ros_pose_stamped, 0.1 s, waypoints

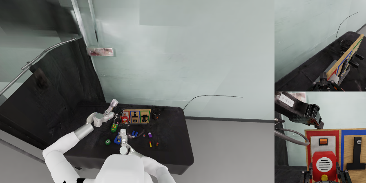R 531 83 168, 98 9 20, 9 -100 0, 50. L 581 97 266, 71 -58 -40, -64 -77 -2, 0. Camera -41 -64 1186, 67 5 -74, 8 -100 1
right_pose: {position: {x: 0.5310, y: 0.0832, z: 0.1677}, orientation: {x: -0.633, y: -0.029, z: -0.773, w: 0.035}}
right_gripper: {position: 0.0500}
left_pose: {position: {x: 0.5806, y: 0.0970, z: 0.2658}, orientation: {x: 0.784, y: -0.291, z: 0.519, w: 0.179}}
left_gripper: {position: 0.0000}

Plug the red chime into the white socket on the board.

right_pose: {position: {x: 0.5363, y: 0.0837, z: 0.1681}, orientation: {x: -0.633, y: -0.029, z: -0.772, w: 0.035}}
right_gripper: {position: 0.0361}
left_pose: {position: {x: 0.5802, y: 0.0977, z: 0.2626}, orientation: {x: 0.785, y: -0.289, z: 0.517, w: 0.181}}
